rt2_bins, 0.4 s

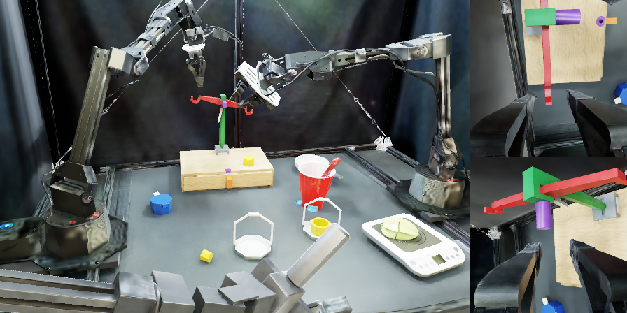R 286 40 256, 67 49 -56, -5 -72 -69, 24. L 355 138 304, -2 -23 -97, -100 7 1, 27. Camera -745 287 525, 90 -21 -39, -23 -97 1

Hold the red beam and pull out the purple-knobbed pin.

0 128 128 127 128 128 128 157 128 128 128 128 128 128 150
